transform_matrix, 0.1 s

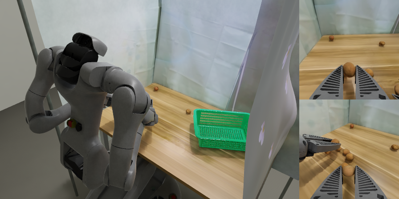R 371 21 69, 60 46 -65, 61 -79 -1, 37. L 428 140 73, 82 -6 -57, -6 -100 1, 36. Camera -465 -681 951, 63 53 -56, 64 -77 0
right matrix: 0.519 0.607 0.602 0.371 0.391 -0.795 0.464 0.021 0.760 -0.005 -0.650 0.069; gripper: 0.037
left matrix: 0.572 -0.064 0.818 0.428 -0.028 -0.998 -0.058 0.140 0.820 0.010 -0.572 0.073; gripper: 0.036

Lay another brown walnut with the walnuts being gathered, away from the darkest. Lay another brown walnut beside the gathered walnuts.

right matrix: 0.497 0.648 0.577 0.357 0.418 -0.761 0.495 0.048 0.760 -0.005 -0.650 0.064; gripper: 0.021
left matrix: 0.574 -0.054 0.817 0.395 -0.031 -0.999 -0.045 0.154 0.819 0.001 -0.574 0.067; gripper: 0.021
